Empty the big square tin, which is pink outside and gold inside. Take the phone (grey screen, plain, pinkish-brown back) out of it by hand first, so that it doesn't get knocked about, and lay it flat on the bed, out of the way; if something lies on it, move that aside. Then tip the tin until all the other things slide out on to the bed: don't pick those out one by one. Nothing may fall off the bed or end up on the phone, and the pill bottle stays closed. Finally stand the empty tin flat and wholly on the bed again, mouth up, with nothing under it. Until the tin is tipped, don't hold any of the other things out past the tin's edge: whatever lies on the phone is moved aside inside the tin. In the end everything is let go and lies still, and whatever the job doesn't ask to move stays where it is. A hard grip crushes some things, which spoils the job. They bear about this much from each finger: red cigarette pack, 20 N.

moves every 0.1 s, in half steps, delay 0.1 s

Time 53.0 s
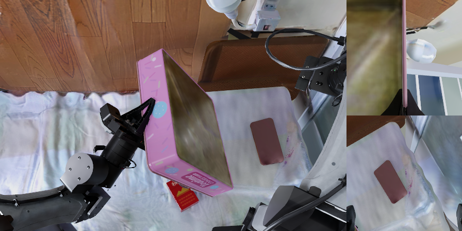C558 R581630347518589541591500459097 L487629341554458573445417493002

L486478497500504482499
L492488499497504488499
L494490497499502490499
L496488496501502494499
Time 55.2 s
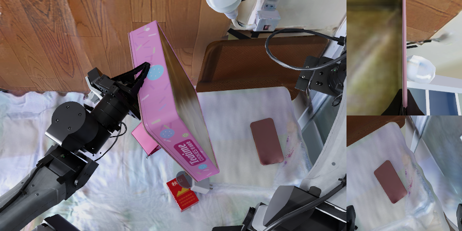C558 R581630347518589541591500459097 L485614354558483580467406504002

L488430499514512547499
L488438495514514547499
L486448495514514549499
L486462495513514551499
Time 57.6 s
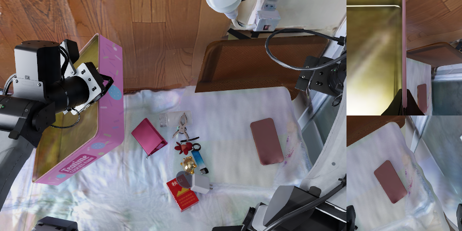C558 R581630347518589541591500459097 L463633356544557570572431511002

L495534506497506516499
L497528506497508514499
L500528504497508514499
L500528504497508514499
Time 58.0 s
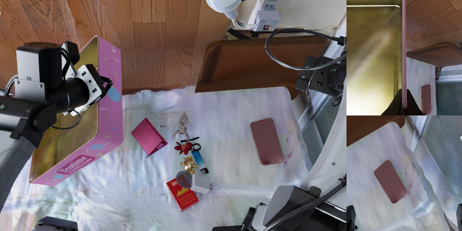C558 R581630347518589541591500459097 L462634356543557570573432511002

L500528504497508512499
L500524504497506512499
L500518502497504508499
L500506500
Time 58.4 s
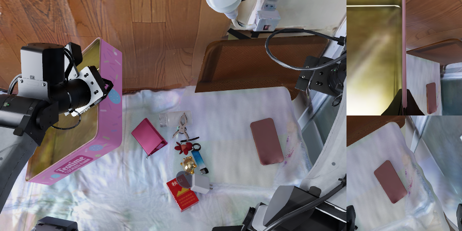C558 R581630347518589541591500459097 L462637356542560568576436510002

hold
hold
hold
hold
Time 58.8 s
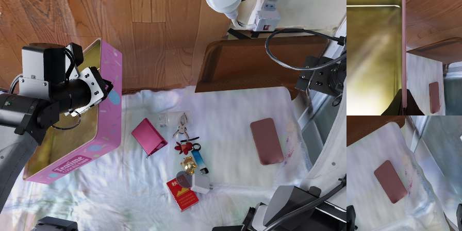C558 R581630347518589541591500459097 L462637356542561567577436509002

L494524499497502510499
L486546499496502520499
L478572500495504530499
L472584501497504536499
L476568504501504532499
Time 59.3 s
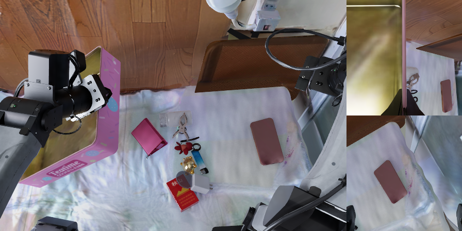C558 R581630347518589541591500459097 L459647355536568564583446511002

L477566506503504532499
L477568506505506535499
L478574502503506534499
L476580496501504536499
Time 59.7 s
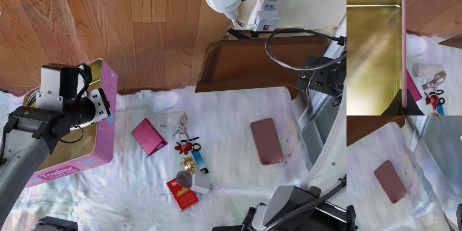C558 R581630347518589541591500459097 L456659355527572563591459508002

L475582492501504536499
L475582488503502536499
L472582477501500534499
L473580465499498530499
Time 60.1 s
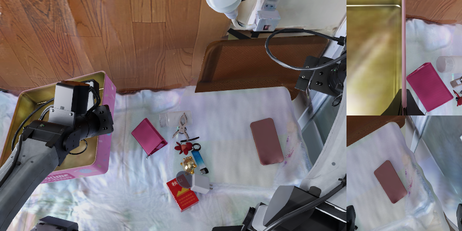C558 R581630347518589541591500459097 L454672353517575563597475503002

L474578457498494526499
L474576451498492524499
L478566456502492522499
L481546466504492518499
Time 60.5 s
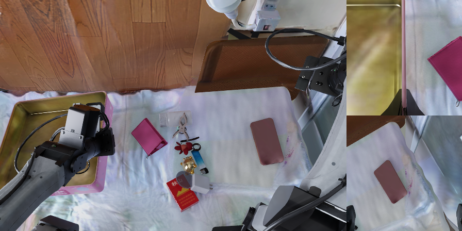C558 R581630347518589541591500459097 L451686345508579561599487503002

L479536470505490516499
L478532474503488514499
L478528476503488512499
L480526480503488510499
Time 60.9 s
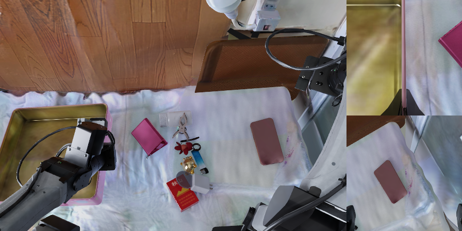C558 R581630347518589541591500459097 L450693340503579562600495502002

L482522482503488508499
L483520484501488506499
L483516486501488506499
L485514487502488504499
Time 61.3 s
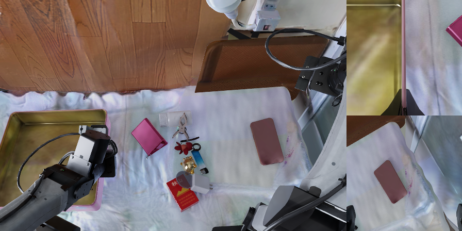C558 R581630347518589541591500459097 L449695337500578562600499502002

L485516487502488504499
L485516487502488504499
L485516487502488504499
L487512489500488502499
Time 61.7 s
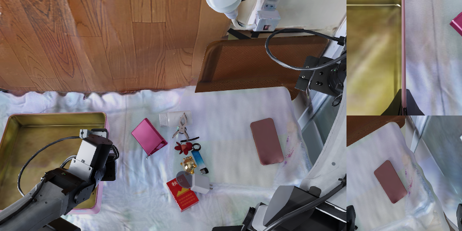C558 R581630347518589541591500459097 L449696336498578563600500503002

L487512491500488502499
L487510493500490502523
L487510493498490504523
L489510493498492502515
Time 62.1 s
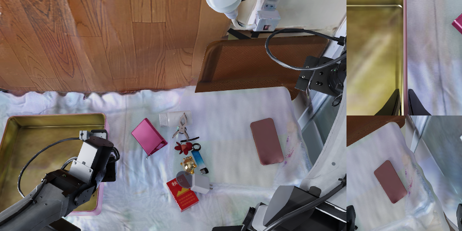C558 R581630347518589541591500459097 L448696336496577564600501505023

L493512491496494500500
L497512492496496498500
L499512490
L499510492
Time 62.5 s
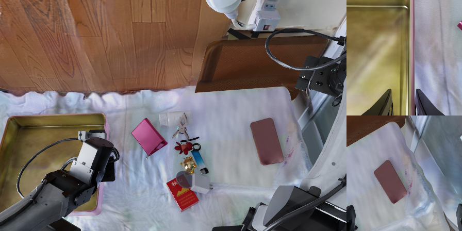C558 R581630347518589541591500459097 L447697336494577563600502507023

L500506496
L500504496
hold
hold
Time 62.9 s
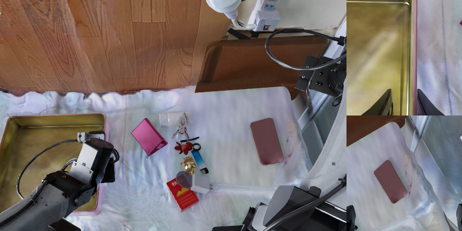C558 R581630347518589541591500459097 L447698335494578563600501508023

hold
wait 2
L502482500
L502464500
L507432511
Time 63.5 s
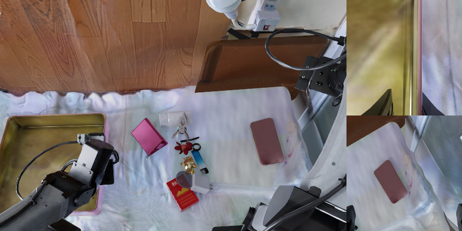C558 R581630347518589541591500459097 L446698332493581558600504507023

L510404523508500497500
L511376537507498495511
L510362543501498494511
L510352549495500491519
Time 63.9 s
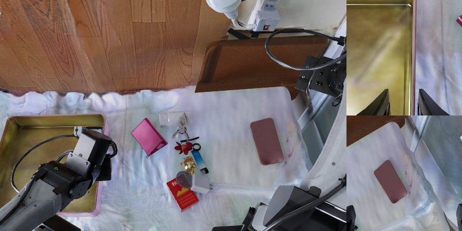C558 R581630347518589541591500459097 L447684334493582556600504508033

L507354551489500491514
L507358551487502493520
L509356551487504491514
L511400539495504491507
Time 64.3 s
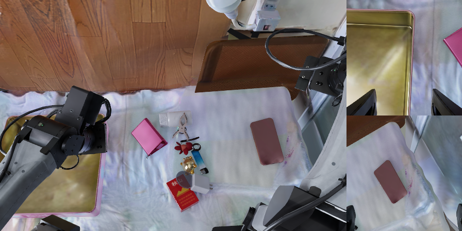C558 R581630347518589541591500459097 L446663339492590543599505509060

L509440531505504492500
L505476512502504496500
L501482510
L499480514506502497500
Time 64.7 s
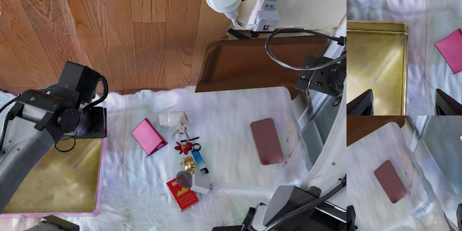C558 R581630347518589541591500459097 L448658341495590543600502507060

L499478514506500497500
L499482512
L501486508
L500496504
